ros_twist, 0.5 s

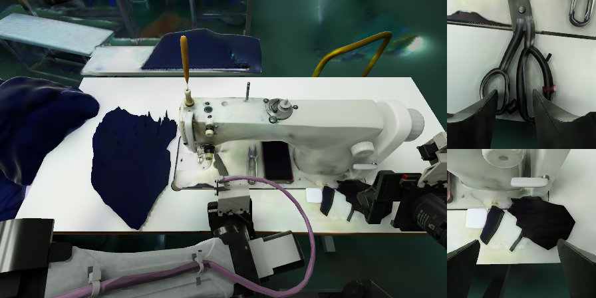R 202 -334 136, 80 -2 -60, 0 -100 2, 87. L 188 -26 21, 78 10 -61, 12 -99 0, 38. Camera 52 -19 558, 52 1 -86, 1 -100 -1

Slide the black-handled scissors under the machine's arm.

right_twist: {linear: {x: 0.000, y: 0.000, z: 0.000}, angular: {x: 0.00, y: 0.00, z: 0.00}}
right_gripper: {position: 0.087}
left_twist: {linear: {x: 0.031, y: 0.001, z: -0.001}, angular: {x: 0.01, y: -0.11, z: -0.03}}
left_gripper: {position: 0.000}
